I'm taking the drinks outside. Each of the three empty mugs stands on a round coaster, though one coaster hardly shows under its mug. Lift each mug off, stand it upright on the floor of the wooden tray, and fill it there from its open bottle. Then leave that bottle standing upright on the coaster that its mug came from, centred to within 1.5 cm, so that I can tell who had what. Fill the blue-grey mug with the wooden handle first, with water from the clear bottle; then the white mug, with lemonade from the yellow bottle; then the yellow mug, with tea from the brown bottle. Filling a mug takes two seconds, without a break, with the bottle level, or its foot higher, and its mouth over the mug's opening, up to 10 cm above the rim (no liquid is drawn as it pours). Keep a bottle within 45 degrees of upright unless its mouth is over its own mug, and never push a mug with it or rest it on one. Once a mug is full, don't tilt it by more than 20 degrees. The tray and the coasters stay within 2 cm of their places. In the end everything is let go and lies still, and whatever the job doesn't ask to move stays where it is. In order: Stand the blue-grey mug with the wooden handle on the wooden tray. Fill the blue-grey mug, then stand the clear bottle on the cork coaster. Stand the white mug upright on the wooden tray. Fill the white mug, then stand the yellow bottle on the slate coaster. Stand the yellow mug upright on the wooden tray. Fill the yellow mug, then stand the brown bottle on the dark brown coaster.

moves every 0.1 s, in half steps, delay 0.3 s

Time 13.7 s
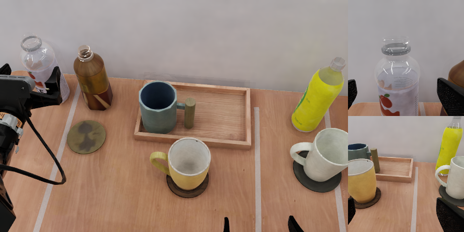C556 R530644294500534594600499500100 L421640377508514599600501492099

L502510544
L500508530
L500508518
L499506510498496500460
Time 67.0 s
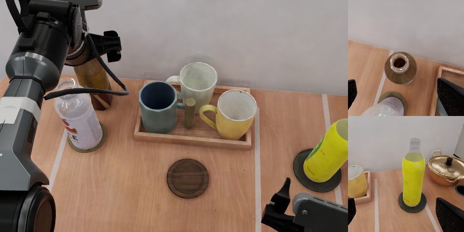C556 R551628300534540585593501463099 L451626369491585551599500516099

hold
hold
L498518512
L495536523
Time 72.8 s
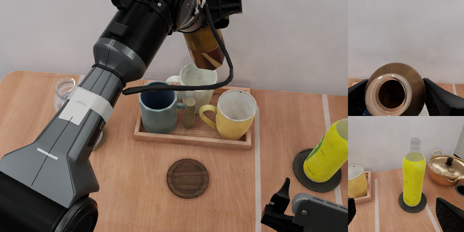C556 R551628300534541585593501463099 L510604371527572564596474488063

L617586453482516488490
L590612453479516493490
L556622466475504491490
L533616479474492487490
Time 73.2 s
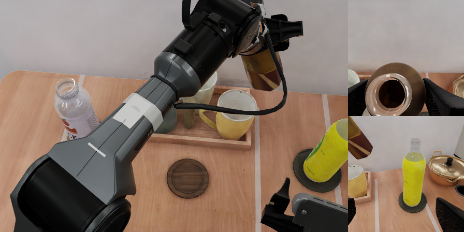C556 R551628300534541585593501463099 L535612364540572557592464481063

L516584496478476473490
L509556507483464462490
L506532515485458452490
L503520520487454447490
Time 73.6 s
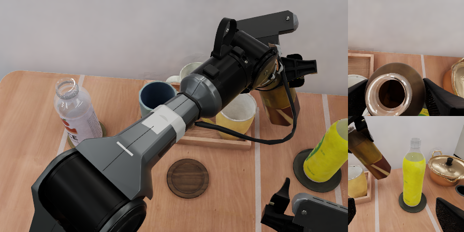C556 R551628300534541585593501463099 L543630357543577547590459485063

L499504520488456443490
L499494520488456441490
L497482521490458441490
L497474521491460437490
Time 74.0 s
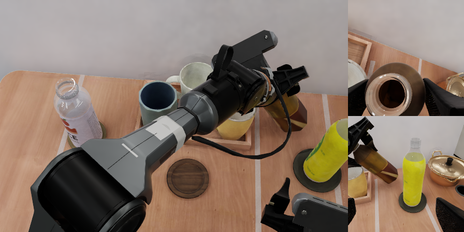C556 R551628300534541585593501463099 L545639358550569552577437510063

L497466521495464436490
L497462521497468438490
L497458521499472434490
L493454519500474429490
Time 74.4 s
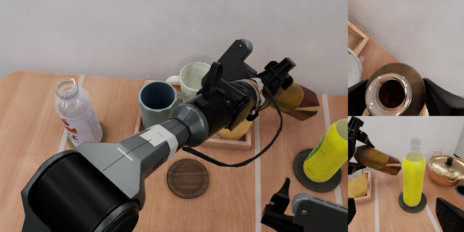C556 R551628300534541585593501463099 L546639360556557560551419529063

L494450515504480427490
L492448515510484430490
L490448514513488436490
L489452512514492443490
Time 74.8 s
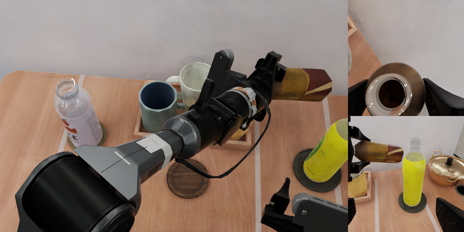C556 R551628300534541585593501463099 L547636361562540567521409535063

L489466510512494458490
L489478510510494468490
L489486508505496481490
L489492508503496490490
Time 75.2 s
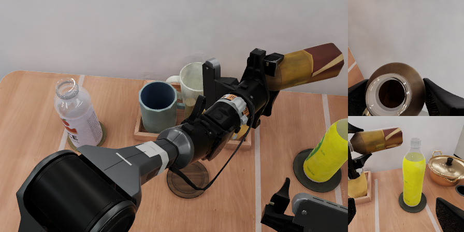C556 R551628300534541585593501463099 L547629362567516572489405531063

L489494508501496492490
L489494508503496494490
L489494510503496494490
L493494507501496494490
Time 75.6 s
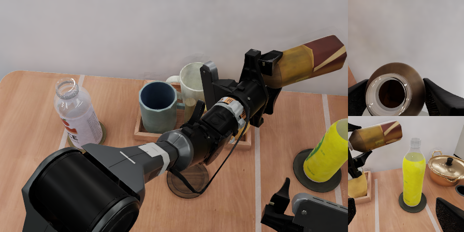C556 R551628300534541585593501463099 L547627362568509573482406528063

L493496507
L495500505
hold
hold
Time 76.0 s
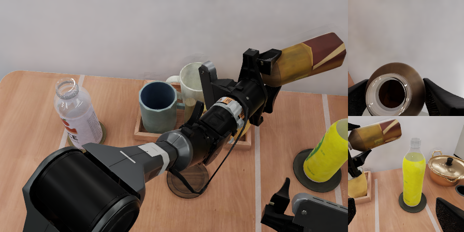C556 R551628300534541585593501463099 L546626363567506574479406527063

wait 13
L502504500499502508490
L502506500498502514490
L504516499492502531490
L506518499492504544490
L505514495494508555490
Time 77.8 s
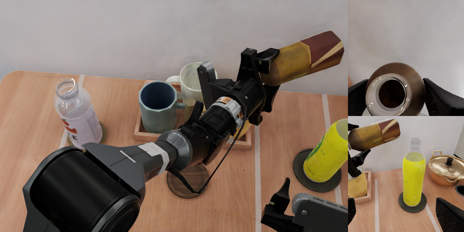C556 R551628300534541585593501463099 L546627364567508574479406528063

L505512493496512559490
L505512489498516561490
L506514485501520563490
L506512483504524560490
